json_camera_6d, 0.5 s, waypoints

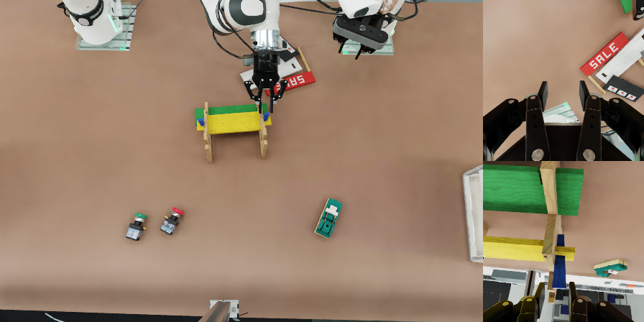R 76 -162 1004, 2 97 23, 100 -4 8, 32. L 301 -305 893, 0 33 94, -89 -42 15, 46. Camera 1033, 0 -34 -94
{"right": {"position": [0.076, -0.162, 1.004], "rotation": [-0.089, -0.230, 0.969, 0.996, -0.044, 0.081], "gripper": 0.032}, "left": {"position": [0.301, -0.305, 0.893], "rotation": [-0.448, 0.844, -0.296, -0.894, -0.422, 0.150], "gripper": 0.046}}

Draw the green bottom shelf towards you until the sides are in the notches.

{"right": {"position": [0.065, -0.201, 0.987], "rotation": [-0.036, -0.243, 0.969, 0.999, -0.033, 0.029], "gripper": 0.033}, "left": {"position": [0.304, -0.252, 0.924], "rotation": [-0.549, 0.749, -0.371, -0.827, -0.551, 0.111], "gripper": 0.046}}
